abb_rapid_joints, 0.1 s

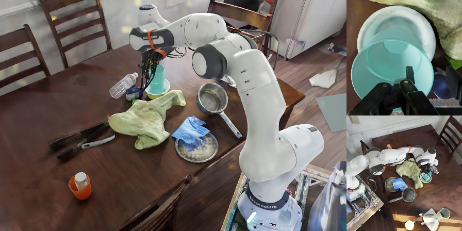R joints -38 51 10 -67 -8 118 -17, 651 -397 156, 0 0 -100, 17 98 0, 44. Camera 63 586 1060, 29 -63 -72, -90 -43 1
MoveAbsJ [-38.3,50.7,10.4,-67.2,-7.8,117.6,-17.3], vmax, fine, tool0;
g_MoveTo 43.6;

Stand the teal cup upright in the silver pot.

g_MoveTo 4.0;
